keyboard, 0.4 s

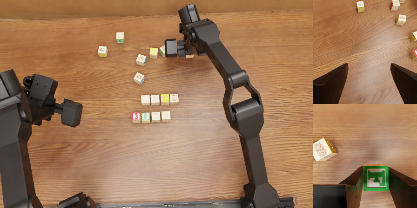R 117 845 536, -2 93 37, 100 0 7, 26. L -277 700 279, 17 82 55, 95 0 -30, 59. Camera 904, -1 93 36, 100 1 0

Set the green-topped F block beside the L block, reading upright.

R> a55 r10 s51 k2 q25 l2 x7
